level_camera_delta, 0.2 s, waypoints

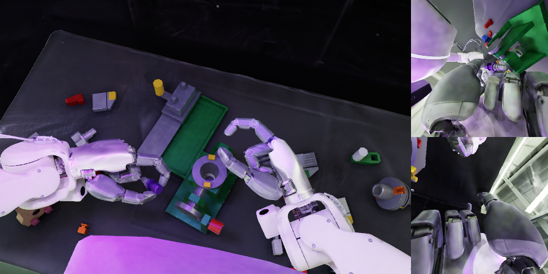R 35 548 226, -95 -8 31, -30 -17 -94, 28, tips -45 -75 199, -41 -109 199, -21 -75 99, -2 -79 92, 15 -87 82. L -89 632 165, 74 50 -45, 53 -1 85, 15, tips -42 86 194, -42 110 196, -20 75 102, 0 77 96, 19 83 84. Camera 796, 0 92 40, 100 0 0

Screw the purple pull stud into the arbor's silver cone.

R495492505507502502503t500499500i500501500 L506487507496499494485
